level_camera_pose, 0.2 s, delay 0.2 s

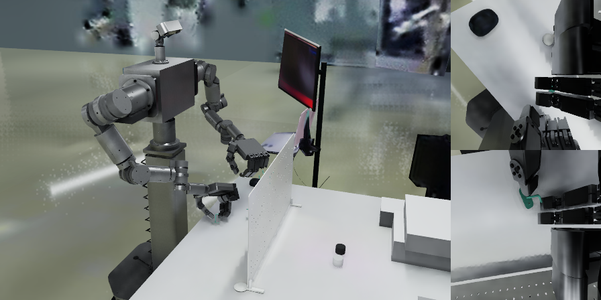R -36 983 1807, 12 90 -42, -98 5 -18, 30, tips -108 -51 143, -112 -81 141, -89 -99 142, -51 -80 43, -35 -101 42. L 76 844 1973, -27 96 10, 91 29 -29, 21, tips -108 63 136, -102 80 134, -81 99 137, -46 83 42, -29 104 40. Camera 1015, 0 34 94, 100 0 0
R491746702512590458402505482030t500500500i500500500m500500500r500500500l500500500 L519711743473596510591529471021t500500500i500500500m500500500r500500500l500500500

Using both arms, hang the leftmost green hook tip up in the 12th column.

R491746701512590458402505482019t499497497i507507496m507507496r500500499l500500499 L519711743473596510591529471019r500500499
